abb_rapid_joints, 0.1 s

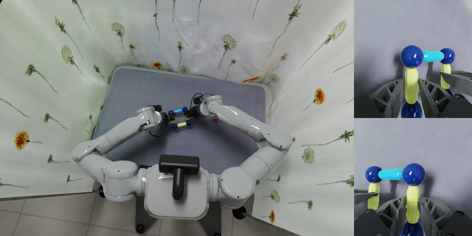R joints -23 -41 0 -103 131 40 -32, 388 -38 55, 8 50 -86, 29 -84 -46, 19. L joints 63 -40 -39 -120 -135 12 61, 362 49 57, 30 -45 -84, 27 -80 53, 18. Camera -5 8 1216, 31 1 -95, 7 -100 1
T_ROB_R: MoveAbsJ [-22.6,-41.3,0.0,-102.7,131.2,39.7,-31.6], vmax, fine, tool0;
T_ROB_R: g_MoveTo 18.5;
T_ROB_L: MoveAbsJ [63.0,-39.6,-38.9,-119.9,-134.6,12.3,60.8], vmax, fine, tool0;
T_ROB_L: g_MoveTo 18.4;

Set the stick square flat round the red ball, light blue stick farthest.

T_ROB_R: MoveAbsJ [-22.2,-40.4,0.3,-103.0,131.7,40.2,-31.4], vmax, fine, tool0;
T_ROB_R: g_MoveTo 5.5;
T_ROB_L: MoveAbsJ [62.3,-40.3,-39.0,-120.1,-134.9,11.9,61.7], vmax, fine, tool0;
T_ROB_L: g_MoveTo 4.4;
